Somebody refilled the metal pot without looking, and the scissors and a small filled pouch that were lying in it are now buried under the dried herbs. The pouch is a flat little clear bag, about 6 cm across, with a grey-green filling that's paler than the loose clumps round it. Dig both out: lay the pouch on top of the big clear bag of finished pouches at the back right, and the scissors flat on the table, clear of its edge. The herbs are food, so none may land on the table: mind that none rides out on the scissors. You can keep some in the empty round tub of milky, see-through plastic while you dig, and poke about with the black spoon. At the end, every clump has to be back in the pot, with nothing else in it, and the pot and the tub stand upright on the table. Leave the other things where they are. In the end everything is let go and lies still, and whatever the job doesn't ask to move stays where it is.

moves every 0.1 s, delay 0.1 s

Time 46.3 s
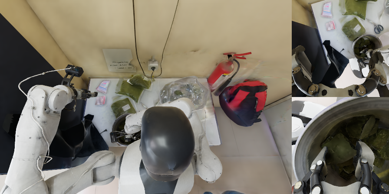C566 R467779289471593480469511595054e548672310 L423673334510585552598502479120e410635223

R501508498
R501503499e502508503
Re503507503
hold
R500503499
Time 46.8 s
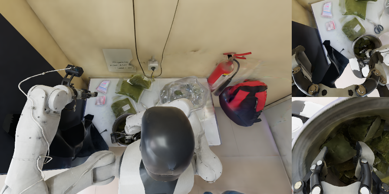C566 R467781288470593479469511594054e549677311 L423673334510585552598502479120e410635223

R500506499
R500508499
R500508499e505519506
R500508499e507522508
R499507496
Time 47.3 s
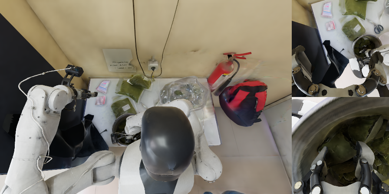C566 R467785288471593480469511594054e549680312 L423673334510585552598502479120e410635223

R500506497
R501507498
R501507499e505517504
R500500500
R500500500500500500490
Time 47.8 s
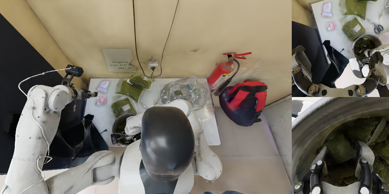C566 R466786288470593480469511595054e551685314 L423673334510585552598502479120e410635223

hold
hold
R501501500500500500514
R501501500500500500512e497495498
R501501500500500500510e497495498
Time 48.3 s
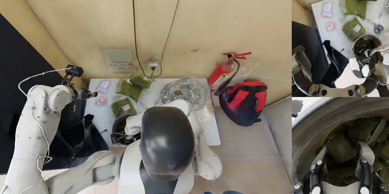C566 R466786288469593480469510595062e551686314 L423673334510585552598502479120e410635223

hold
hold
hold
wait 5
R499494500
R499488501
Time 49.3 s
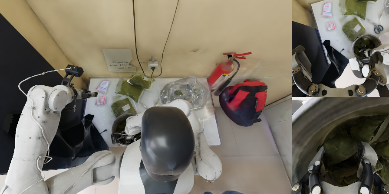C566 R467786288470593480469510594064e551684314 L423673334510585552598502479120e410635223

R499476503500501500500
R499467506500503500500e514492503
R499468509501509500500e517494504
R500474510500515501500
R504485510500521500500
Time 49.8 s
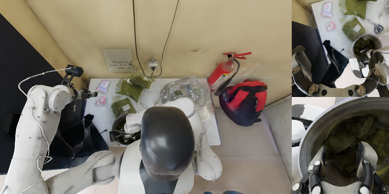C566 R467773291469593484480511597064e556681315 L423673334510585552598502479120e410635223

R505493513500526500500
R506498512500528500500
R506499511500529500500
R506499510499529500500
R506499510499529500500
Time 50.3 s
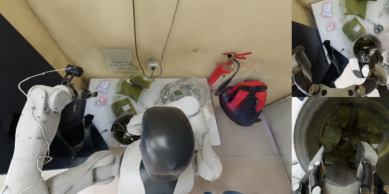C566 R470772297466594502531509594064e561682316 L423673334510585552598502479120e410635223

R506500510499529500505
R506500509499529500505
R505500509499529501505
R505500509498529501500
R508499516501530499500e478457488
